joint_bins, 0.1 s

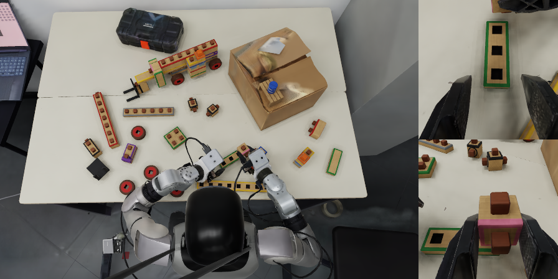R joints 1 -36 9 -33 29 30 7, 296 -109 70, 80 49 -34, 53 -85 2, 31. L joints -41 32 -34 -31 -60 70 15, 258 -23 55, 41 -64 -65, -84 -53 -1, 45. Camera 14 3 1034, 32 0 -95, -2 -100 -1

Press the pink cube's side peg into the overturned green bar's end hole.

129 132 131 134 124 119 128 0 128 128 128 128 128 128 128 145
